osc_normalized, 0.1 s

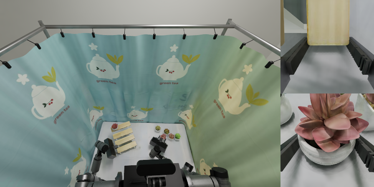R 450 -196 17, 69 -49 -54, -58 -82 1, 61. L 332 272 41, 12 -35 -93, -94 -35 1, 51. Camera -73 70 1250, 70 -3 -72, -5 -100 0

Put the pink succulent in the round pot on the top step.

[0.000, 0.000, 0.000, 0.000, 0.000, 0.000, -0.05, 0.000, 0.000, 0.000, 0.000, 0.000, 0.000, 0.12]
